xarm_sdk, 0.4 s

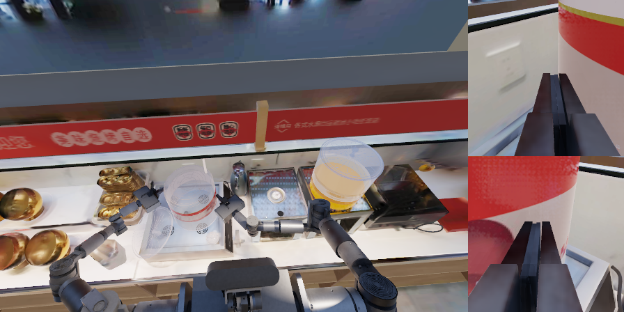R 595 92 325, 80 59 -14, 60 -80 6, 0. L 678 421 321, 66 -73 -16, -75 -66 -8, 0. Camera -79 12 1380, 69 -2 -73, -6 -100 -3
right.set_servo_cartesian([595.2, 92.2, 325.4, 155.9, -81.4, 60.6])
right.set_gripper_position(0)
left.set_servo_cartesian([677.7, 421.3, 321.2, -153.8, -79.7, -74.6])
left.set_gripper_position(0)

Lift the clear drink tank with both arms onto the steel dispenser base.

right.set_servo_cartesian([581.8, 98.9, 305.6, 170.6, -81.7, 45.0])
left.set_servo_cartesian([684.2, 412.3, 302.8, -166.2, -81.6, -61.3])
